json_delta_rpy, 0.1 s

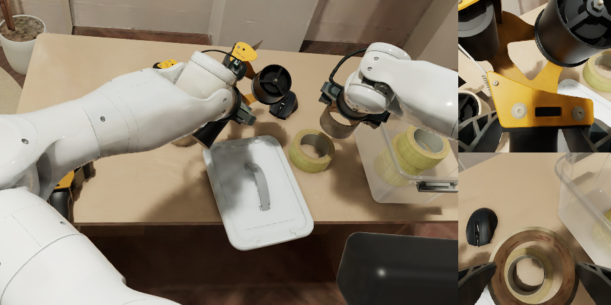R 582 -179 195, 47 -21 -86, -45 -89 -2, 83. L 553 91 197, 57 -33 -76, -54 -84 -4, 46. Camera -33 203 853, 57 -14 -81, 0 -99 17

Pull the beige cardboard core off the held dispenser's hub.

{"right": {"position": {"x": 1.8, "y": 6.4, "z": -11.4}, "rotation": {"roll": 0.0, "pitch": 0.1, "yaw": 0.9}, "grip": 0.49}, "left": {"grip": 0.01}}
